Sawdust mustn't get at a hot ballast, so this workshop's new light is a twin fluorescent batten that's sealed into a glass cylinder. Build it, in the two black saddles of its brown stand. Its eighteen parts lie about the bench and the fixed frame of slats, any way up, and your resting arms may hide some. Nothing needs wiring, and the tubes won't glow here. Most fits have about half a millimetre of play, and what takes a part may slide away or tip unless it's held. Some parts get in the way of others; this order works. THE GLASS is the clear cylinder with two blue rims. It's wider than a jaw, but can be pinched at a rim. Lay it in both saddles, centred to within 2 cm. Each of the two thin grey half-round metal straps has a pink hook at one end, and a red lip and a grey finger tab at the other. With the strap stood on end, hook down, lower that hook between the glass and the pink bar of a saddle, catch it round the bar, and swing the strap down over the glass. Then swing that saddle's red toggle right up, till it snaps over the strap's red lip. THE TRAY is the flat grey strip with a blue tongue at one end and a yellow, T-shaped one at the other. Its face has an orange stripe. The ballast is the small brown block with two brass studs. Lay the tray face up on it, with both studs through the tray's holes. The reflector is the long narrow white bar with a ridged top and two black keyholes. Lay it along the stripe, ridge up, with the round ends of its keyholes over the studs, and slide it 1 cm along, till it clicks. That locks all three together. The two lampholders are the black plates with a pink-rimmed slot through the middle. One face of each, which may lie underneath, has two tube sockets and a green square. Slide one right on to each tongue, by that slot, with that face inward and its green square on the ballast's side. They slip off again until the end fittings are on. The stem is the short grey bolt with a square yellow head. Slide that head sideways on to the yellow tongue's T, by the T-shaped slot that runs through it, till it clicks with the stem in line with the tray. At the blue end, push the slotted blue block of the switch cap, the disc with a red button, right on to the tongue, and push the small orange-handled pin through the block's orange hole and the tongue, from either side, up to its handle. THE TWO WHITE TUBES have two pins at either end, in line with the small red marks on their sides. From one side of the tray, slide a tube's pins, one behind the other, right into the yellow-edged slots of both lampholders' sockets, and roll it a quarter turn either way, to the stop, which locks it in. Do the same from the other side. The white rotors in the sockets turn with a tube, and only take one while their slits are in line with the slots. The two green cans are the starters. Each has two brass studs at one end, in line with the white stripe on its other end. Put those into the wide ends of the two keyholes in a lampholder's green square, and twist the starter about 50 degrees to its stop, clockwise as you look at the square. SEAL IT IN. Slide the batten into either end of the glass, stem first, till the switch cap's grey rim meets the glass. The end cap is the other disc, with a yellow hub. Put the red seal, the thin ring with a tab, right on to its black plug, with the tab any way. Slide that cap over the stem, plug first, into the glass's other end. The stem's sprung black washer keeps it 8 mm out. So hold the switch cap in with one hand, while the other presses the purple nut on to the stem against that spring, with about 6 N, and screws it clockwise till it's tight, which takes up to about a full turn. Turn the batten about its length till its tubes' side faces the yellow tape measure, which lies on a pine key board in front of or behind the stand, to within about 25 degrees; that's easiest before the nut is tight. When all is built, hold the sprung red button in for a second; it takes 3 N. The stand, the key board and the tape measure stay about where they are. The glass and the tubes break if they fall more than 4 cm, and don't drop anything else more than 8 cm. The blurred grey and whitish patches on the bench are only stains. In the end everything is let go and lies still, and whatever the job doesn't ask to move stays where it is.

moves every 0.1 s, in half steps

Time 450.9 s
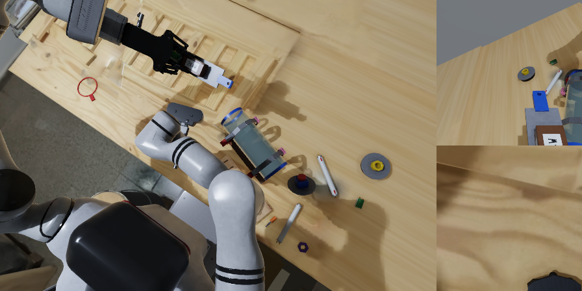C577 R461687279501600500596499471063e500590247 L473612321582555481452545424030e369580301

R499512501
R499514499
R500512500
R500506500499500499460
R499502499499500499460
